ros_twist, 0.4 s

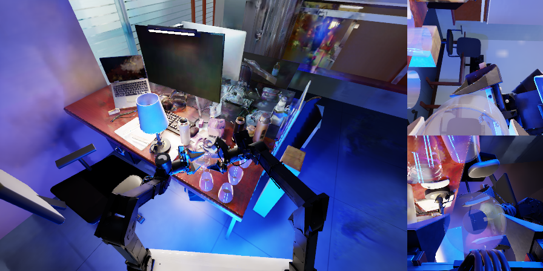R 384 45 211, 5 82 -56, -94 23 26, 74. L 401 91 213, 44 -90 1, 1 1 100, 65. Camera -52 56 846, 69 4 -73, 6 -100 0

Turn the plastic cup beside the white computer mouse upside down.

right_twist: {linear: {x: 0.000, y: -0.003, z: 0.005}, angular: {x: 0.00, y: 0.00, z: 0.00}}
right_gripper: {position: 0.088}
left_twist: {linear: {x: 0.001, y: 0.001, z: -0.001}, angular: {x: 0.00, y: 0.00, z: 0.00}}
left_gripper: {position: 0.045}
